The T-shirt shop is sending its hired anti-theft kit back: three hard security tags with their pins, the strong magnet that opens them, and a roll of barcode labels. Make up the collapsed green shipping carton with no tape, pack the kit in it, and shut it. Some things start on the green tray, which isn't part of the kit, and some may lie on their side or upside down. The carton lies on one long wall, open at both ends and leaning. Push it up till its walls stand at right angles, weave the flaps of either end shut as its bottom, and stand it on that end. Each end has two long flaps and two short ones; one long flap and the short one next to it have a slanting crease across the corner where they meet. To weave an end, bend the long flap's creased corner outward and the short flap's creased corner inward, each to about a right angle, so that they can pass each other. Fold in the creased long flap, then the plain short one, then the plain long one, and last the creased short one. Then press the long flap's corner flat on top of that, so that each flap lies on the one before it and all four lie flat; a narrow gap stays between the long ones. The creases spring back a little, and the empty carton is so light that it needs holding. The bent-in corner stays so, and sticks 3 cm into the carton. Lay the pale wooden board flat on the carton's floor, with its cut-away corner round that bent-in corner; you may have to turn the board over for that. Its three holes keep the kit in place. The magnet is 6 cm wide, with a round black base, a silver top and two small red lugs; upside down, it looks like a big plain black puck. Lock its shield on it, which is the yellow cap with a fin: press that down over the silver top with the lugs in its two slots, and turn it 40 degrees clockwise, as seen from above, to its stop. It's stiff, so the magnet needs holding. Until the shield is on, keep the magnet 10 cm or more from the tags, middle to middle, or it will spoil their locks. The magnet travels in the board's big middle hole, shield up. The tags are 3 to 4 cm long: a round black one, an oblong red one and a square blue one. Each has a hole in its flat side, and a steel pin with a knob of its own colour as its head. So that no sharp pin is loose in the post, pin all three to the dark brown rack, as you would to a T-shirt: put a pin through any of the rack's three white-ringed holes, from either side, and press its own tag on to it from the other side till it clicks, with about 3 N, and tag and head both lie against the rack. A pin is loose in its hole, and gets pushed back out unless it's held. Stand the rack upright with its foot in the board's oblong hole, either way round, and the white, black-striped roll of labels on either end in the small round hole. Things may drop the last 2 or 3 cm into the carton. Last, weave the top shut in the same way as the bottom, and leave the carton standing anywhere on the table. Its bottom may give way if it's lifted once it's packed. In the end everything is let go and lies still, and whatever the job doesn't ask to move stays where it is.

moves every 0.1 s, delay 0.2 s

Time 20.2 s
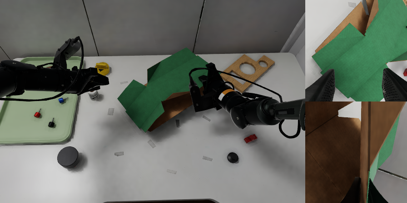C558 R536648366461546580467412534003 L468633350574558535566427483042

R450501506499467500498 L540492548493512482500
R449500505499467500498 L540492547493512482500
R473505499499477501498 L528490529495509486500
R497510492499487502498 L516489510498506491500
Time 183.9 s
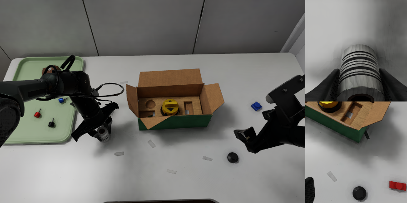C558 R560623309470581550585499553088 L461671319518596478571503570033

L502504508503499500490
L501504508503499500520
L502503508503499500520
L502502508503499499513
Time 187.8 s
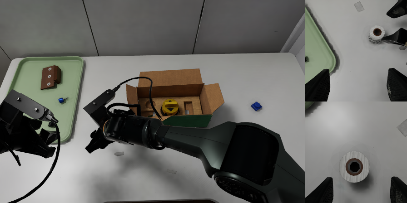C558 R463659321464587534569501573053 L437625305528582550586501449051

R500496500
R500497500
R500497500
R500497500
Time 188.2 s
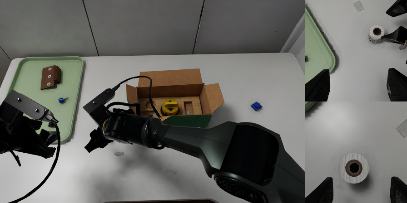C558 R463658321464587534569500572053 L437626305528582549586501449051

R499498500
hold
hold
hold
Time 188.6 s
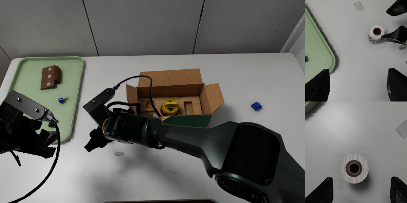C558 R463657321464587534569501572053 L437626305528582549586501449051

R496507501
R493513503
R491518503501500500500
R491521503
R491518502
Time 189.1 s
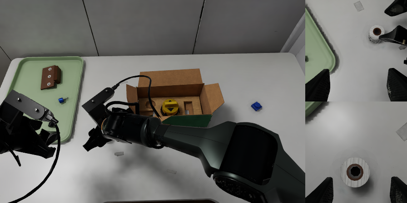C558 R462659322464587534570501571053 L437626305528582549586501449051

R492513502
R493511503501498501491
R493511504501498501491
R493512504501498500495
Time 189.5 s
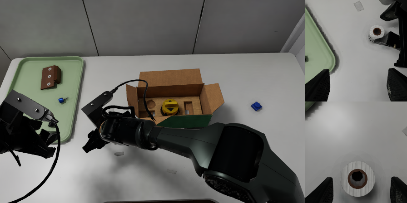C558 R460663322464587535570501571049 L437626305528582549586501449051

R494513504
R496510503501498500477
R497507501501498500477
R498505501501498500488
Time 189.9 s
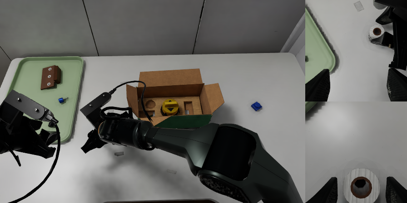C558 R459665323464587534570501571035 L437626305528582549586501449051

R498505501501498500490
R498505501501498500490
R498505501501498500490
R499505501
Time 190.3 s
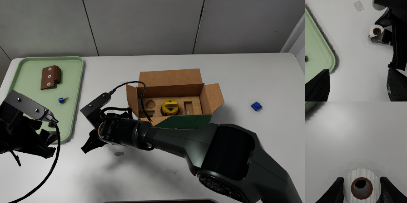C558 R459665323464587534570501571033 L437626305528582549586501449051

R500505501
R500504501
R501504500
R502504500
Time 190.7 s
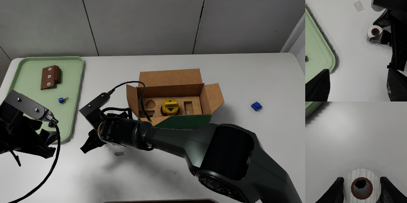C558 R458665323462586535569501572033 L437626305528582549586501449051

R502504500
R502504500
R502504500
R502504500
R502503500
R502503500
R502503500
R502503500
R501503500
R501503500
R501502500
R501502500
R501502500
R501502500
R501502500
R501502500
R501502500
R501502500
R502487500
R503472500
R511435504500502499490
R516396508500504500490
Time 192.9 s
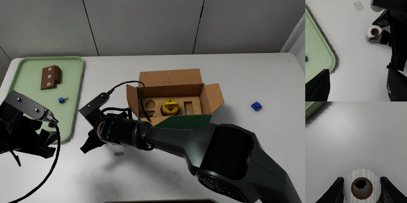C558 R458665323463586534568500573033 L437626305528582549586501449051

R520401515501505504490
R521424518502505506490
R527438519502505505490
R530437518501505503490
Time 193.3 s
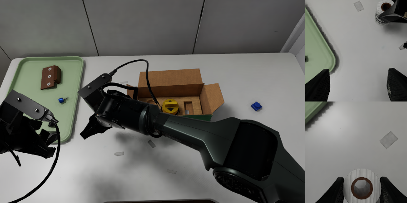C558 R465644328467587536572498570033 L437626305528582549586501449051

R537436521501506504490
R541438527502507505490
R547457532503509505490
R551474535502509505490
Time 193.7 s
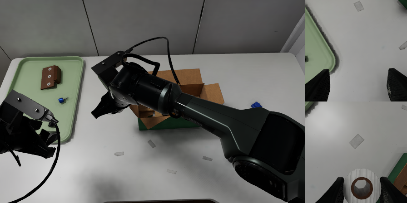C558 R477633337471588537577498564033 L437626305528582549586501449051

R552491535502509504490
R551500536503509504490
R530513524504506504490
R511523512504502505490
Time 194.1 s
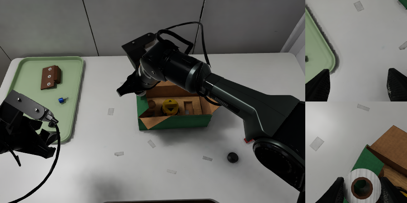C558 R495635350476589539583498555033 L437626305528582549586501449051

R497530503504500505490
R492536501504499504490
R492539501503500504490
R493540501503500503490
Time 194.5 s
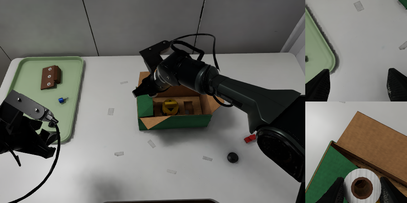C558 R500649354475588541585499553033 L437626305528582549586501449051

R492521501503500504490
R491499503504500504490
R492491502503500504490
R493491501502500503490
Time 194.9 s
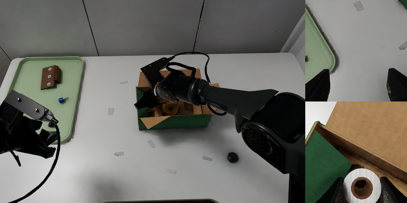C558 R500661353475588542584499554033 L437626305528582549586501449051

R493491501502500503490
R492491500502500503490
R493491501502500503490
R494492501502500503490
R495492501
R495493500
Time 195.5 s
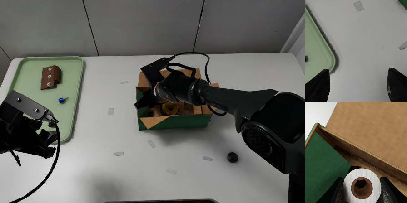C558 R499661354475587542585499553033 L437626305528582549586501449051

R496493500
R496493500
R497494500
R498494500
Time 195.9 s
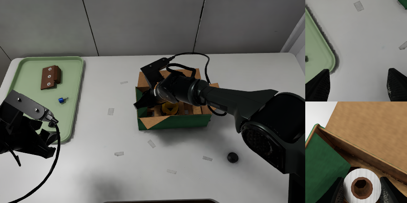C558 R499661354474587542585499553033 L437626305528582549586501449051

R499495501
R499496501
R500497501
hold
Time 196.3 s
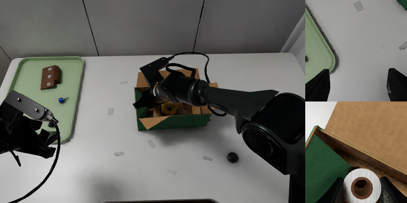C558 R498660353473586543584500554033 L437626305528582549586501449051

hold
hold
hold
hold
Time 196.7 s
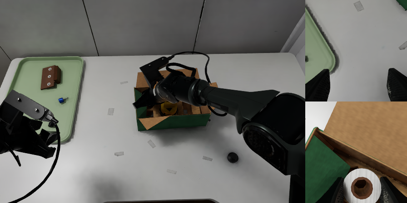C558 R498659353473586543584500554033 L437626305528582549586501449051

R500500499500500499490
R499500496500500498490
R499502496
R500504497
R502506498
R502507498
R502510498
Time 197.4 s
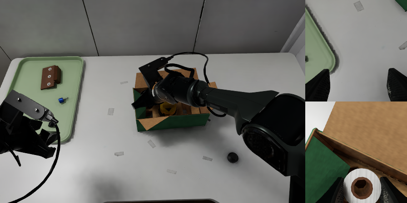C558 R497659353473586543585500553033 L437626305528582549586501449051

R502512498
R502514499
R502516499
R503517498
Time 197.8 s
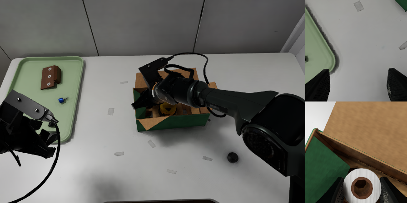C558 R497659353473586544585500553033 L437626305528582549586501449051

R503515498
R504514497499500497490
R504513497499500497490
R504513497498499497490
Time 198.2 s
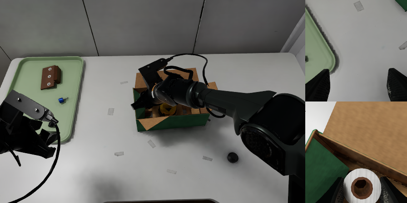C558 R497660353472585545585500553033 L437626305528582549586501449051

R504513497498499497490
R504512497498499497490
R504511497498499497490
R504510497498500497490
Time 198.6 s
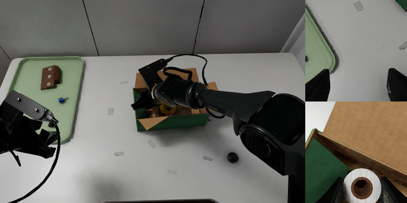C558 R497661353473585545585500553033 L437626305528582549586501449051

R504510497
R504509498
R504509498
R504508498
R504508498
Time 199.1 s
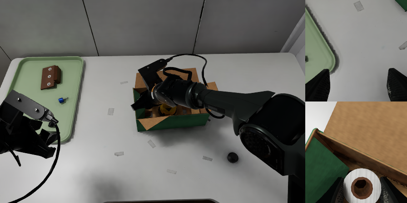C558 R497661353473585545585499553033 L437626305528582549586501449051

R504508498
R504508498
R504508498
R504508498
R504508498
R504508498
R504503497
R504498497
R504494497
R504489497
R505489496
R506490496
R505493497
R504496497
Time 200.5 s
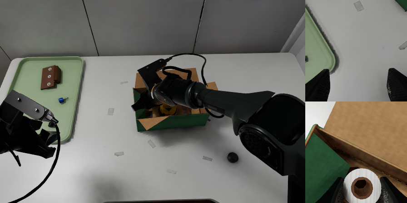C558 R497661353475586544584498554033 L437626305528582549586501449051

R504498498
R503499498
R503501498
R503503498
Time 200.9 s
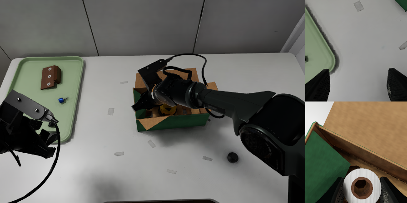C558 R498661352474586544584498554033 L437626305528582549586501449051

R503506499
R503508499
R503509498
R503508498
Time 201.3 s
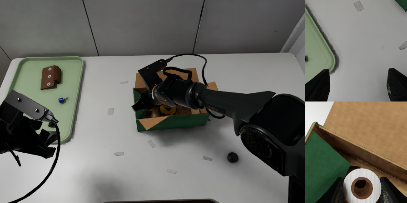C558 R497661353474586544584498554033 L437626305528582549586501449051

R504508498
R504508497
R504508497
R504509497
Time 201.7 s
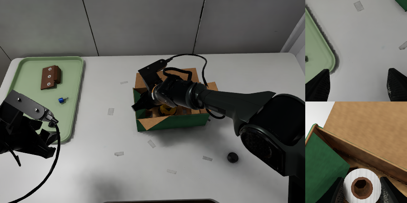C558 R497661353474585545584498554033 L437626305528582549586501449051

R504508497
R504508497
R504508497
R504508497
R504508497
R504508497
R504508497
R504508497
R504503497
R504498497
R504493497
R504489497
R505490500
R506490503
R505493503
R504496503
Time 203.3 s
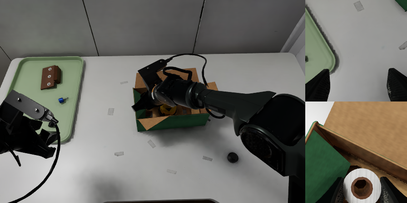C558 R498661352475586543584497554033 L437626305528582549586501449051

R503497504
R503499503
R503501503
R503503503
R502505503
R503508503
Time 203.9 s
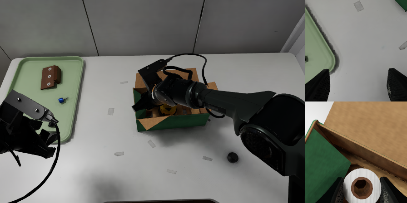C558 R498661352474586543584498555033 L437626305528582549586501449051

R504509502
R504508501
R505508500
R505508500
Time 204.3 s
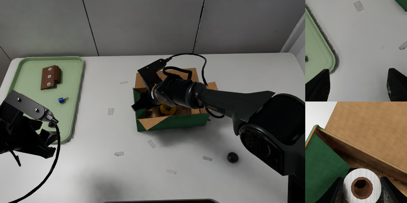C558 R497661353473586544584498555033 L437626305528582549586501449051

R505508500
R505508500
R505508500
R505508500
R505508500
R505508500
R505508500
R505508500
R505508500
R505508500
R505503500
R505498500
R505493499
R505489499
R502489497
R498490495
R498493497
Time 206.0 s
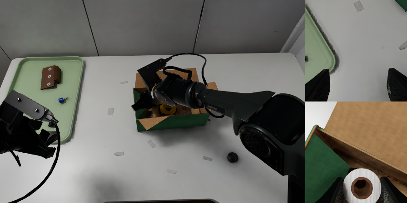C558 R497661353474586544584498554033 L437626305528582549586501449051

R498496498
R499497499
R499499499
R499501499
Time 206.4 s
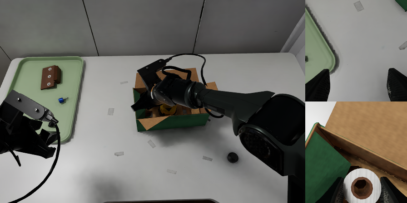C558 R497661352475587543584498554033 L437626305528582549586501449051

R499503499
R499505499
R499508499
R499508499
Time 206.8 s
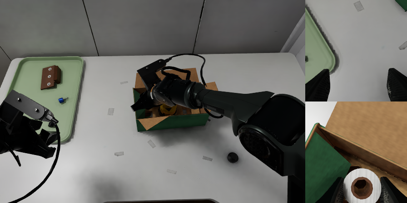C558 R497661352475586544584497553033 L437626305528582549586501449051

R499508499
R500508499
R500508498
R500508498
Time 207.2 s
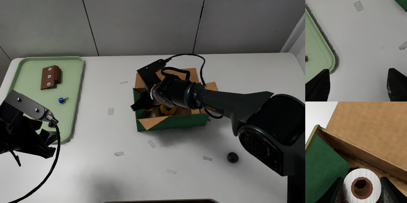C558 R497661353475586544584497553033 L437626305528582549586501449051

R500508498
R500508498
R500508498
R500508498
R500508498
R500508498
R500508498
R500508498
R500508498
R500503498
R501497498
R501493498
R501489498
R502489501
R503490504
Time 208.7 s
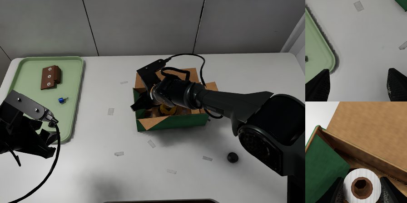C558 R497661353475586544584497554033 L437626305528582549586501449051

R502493505
R501496505
R500497504
R500498504
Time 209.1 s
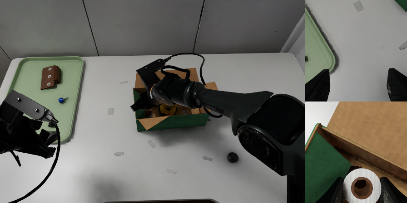C558 R497661352475587543584497554033 L437626305528582549586501449051

R500500504
R500503504
R500505504
R500508504
R500508503
R501508502
R502508502
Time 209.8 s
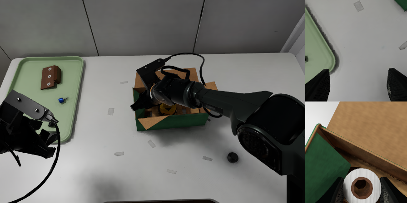C558 R496661353474586544584497554033 L437626305528582549586501449051

R502508501
R502508501
R502508501
R502508501
R502508501
R502508501
R502508501
R502508501
R502508501
R502508501
R502508501
R503503501
R503497501
R503493500
R503488500
R504490500
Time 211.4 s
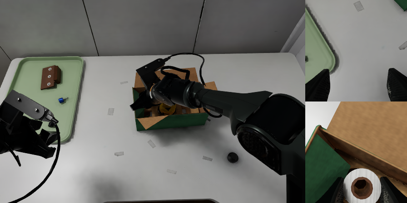C558 R496661353474586544584497555033 L437626305528582549586501449051

R504492499
R504492499
R505493498
R505493499
